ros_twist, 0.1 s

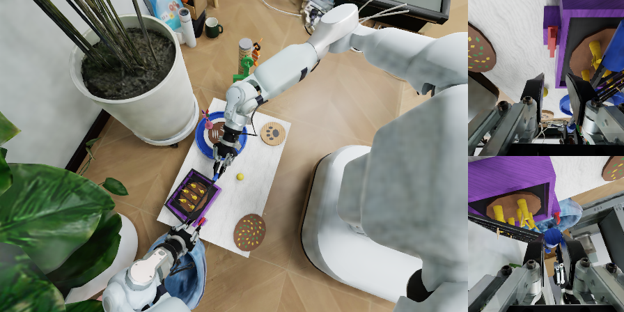R 462 79 354, 6 83 -56, -93 25 27, 17. L 469 258 347, -13 -48 -86, 96 -27 0, 23. Camera 357 189 1068, 10 -27 -96, -94 -33 0

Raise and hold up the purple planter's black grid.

right_twist: {linear: {x: 0.060, y: -0.015, z: 0.067}, angular: {x: 0.17, y: 0.66, z: -0.05}}
right_gripper: {position: 0.000}
left_twist: {linear: {x: 0.000, y: 0.000, z: 0.000}, angular: {x: 0.00, y: 0.00, z: 0.00}}
left_gripper: {position: 0.024}
